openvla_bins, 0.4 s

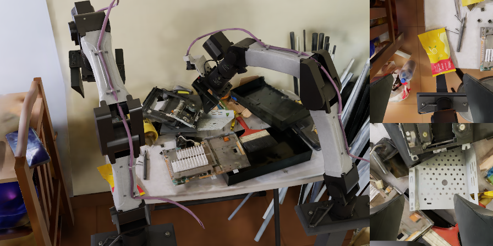R 82 -62 1357, -46 49 74, 49 -55 67, 63. L -228 -88 1123, -9 37 93, 99 -9 13, 87. Camera 967, 0 -77 -64

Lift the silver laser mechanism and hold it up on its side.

102 138 141 129 117 120 181 128 128 128 128 128 128 255
